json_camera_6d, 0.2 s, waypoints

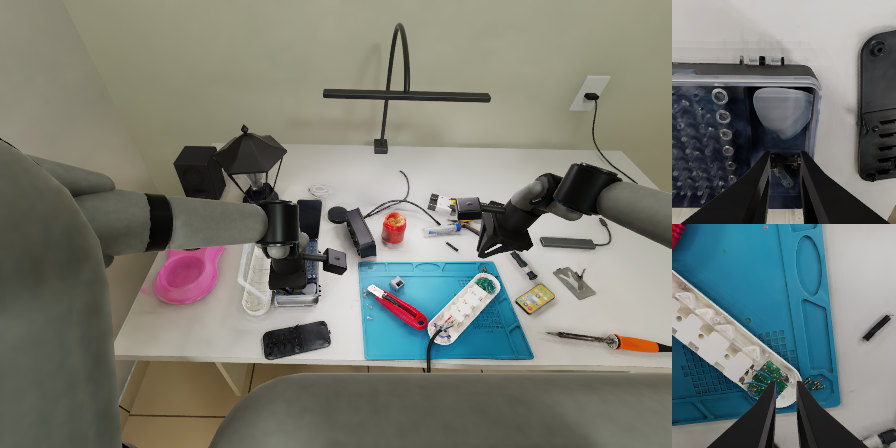R 303 56 683, -27 66 70, 14 -69 71, 13. L -91 135 685, -2 69 72, 4 72 -69, 18. Base. Camera 639, 1 -69 -73
{"right": {"position": [0.303, 0.056, 0.683], "rotation": [-0.954, -0.286, -0.095, 0.137, -0.692, 0.708], "gripper": 0.013}, "left": {"position": [-0.091, 0.135, 0.685], "rotation": [0.999, -0.020, 0.043, 0.044, 0.721, -0.692], "gripper": 0.018}, "base": [0.000, 0.000, 0.000]}

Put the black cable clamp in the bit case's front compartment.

{"right": {"position": [0.303, 0.056, 0.683], "rotation": [-0.954, -0.284, -0.095, 0.136, -0.693, 0.708], "gripper": 0.014}, "left": {"position": [-0.094, 0.137, 0.688], "rotation": [0.999, -0.021, 0.044, 0.046, 0.721, -0.691], "gripper": 0.014}, "base": [0.000, 0.000, 0.000]}
